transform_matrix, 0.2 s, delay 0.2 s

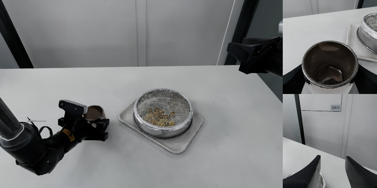R 398 -256 296, 86 50 -5, 50 -86 -1, 40. L 399 134 40, 86 -33 -39, -36 -93 -1, 74. Camera -1 -31 488, 76 2 -65, 1 -100 -2
right matrix: 0.049 0.503 0.863 0.398 0.021 -0.864 0.502 -0.256 0.999 -0.006 -0.053 0.296; gripper: 0.040
left matrix: 0.364 -0.364 0.857 0.399 -0.150 -0.931 -0.332 0.134 0.919 -0.008 -0.394 0.040; gripper: 0.074

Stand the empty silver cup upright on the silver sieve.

right matrix: 0.049 0.502 0.864 0.398 0.020 -0.865 0.501 -0.256 0.999 -0.008 -0.052 0.296
left matrix: 0.370 -0.365 0.854 0.398 -0.150 -0.931 -0.333 0.133 0.917 -0.005 -0.399 0.052; gripper: 0.055
